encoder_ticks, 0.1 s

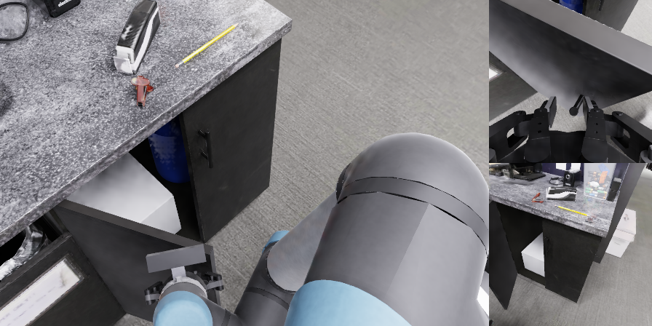R joints -158 -46 120 -184 -114 49, 519 243 -122, 44 -27 -86, -52 -86 0, 34. Camera 213 376 798, 39 -36 -85, -68 -73 0
248,1520,3416,-42,748,2602,34

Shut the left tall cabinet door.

224,1523,3423,-59,757,2579,34
